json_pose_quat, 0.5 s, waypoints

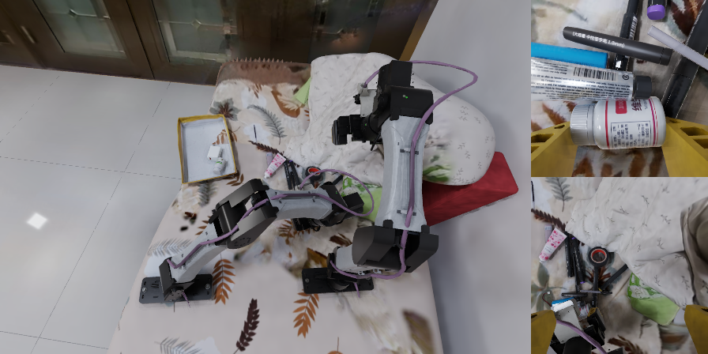R 283 -275 317, 48 -1 -88, -1 -100 0, 94. L 203 -164 25, 42 16 -89, 34 -94 -1, 58. Camera -179 -8 868, 54 -3 -84, -5 -100 0
{"right": {"position": [0.283, -0.275, 0.317], "rotation": [0.001, 0.969, -0.005, 0.245], "gripper": 0.094}, "left": {"position": [0.203, -0.164, 0.025], "rotation": [0.044, -0.959, -0.164, -0.229], "gripper": 0.058}}

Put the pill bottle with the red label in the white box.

{"left": {"position": [0.205, -0.139, 0.083], "rotation": [0.046, -0.960, -0.160, -0.226], "gripper": 0.053}}
